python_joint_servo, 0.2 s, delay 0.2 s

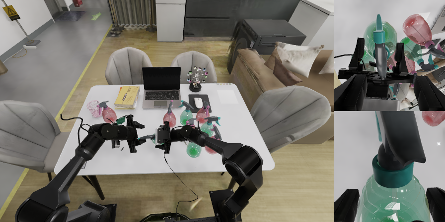R joints 33 98 -62 60 23 -108, 320 26 142, 32 67 -67, 92 -3 40, 68. L joints -23 78 -68 -25 54 -105, 280 94 255, 41 -54 -74, 90 10 43, 50. Camera -115 0 864, 66 -3 -75, -5 -100 0
right.servo_j([0.573, 1.706, -1.088, 1.046, 0.397, -1.880])
right.gripper.move(0.068)
left.servo_j([-0.398, 1.358, -1.194, -0.438, 0.941, -1.828])
left.gripper.move(0.050)

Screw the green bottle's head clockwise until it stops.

right.servo_j([0.580, 1.711, -1.072, 1.023, 0.364, -1.885])
right.gripper.move(0.050)
left.servo_j([-0.390, 1.398, -1.192, -0.460, 0.994, -1.826])
left.gripper.move(0.049)
